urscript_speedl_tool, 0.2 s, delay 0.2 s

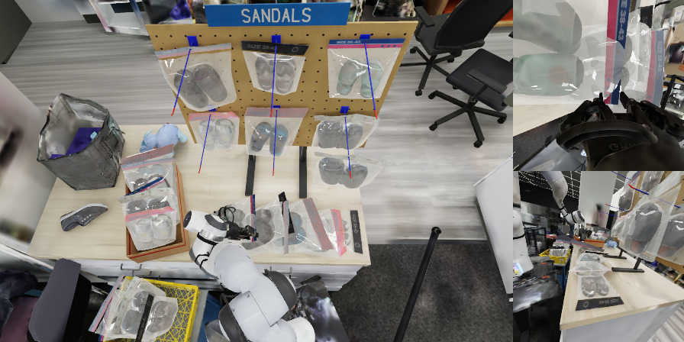R -103 1332 420, 68 74 2, 74 -68 3, 44. Camera 1447, -6 87 49, 100 6 0

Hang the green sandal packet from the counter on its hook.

speedl(in_tool([0.001, -0.002, 0.000, -0.02, 0.00, 0.00]), a=5)
rq_move(255)
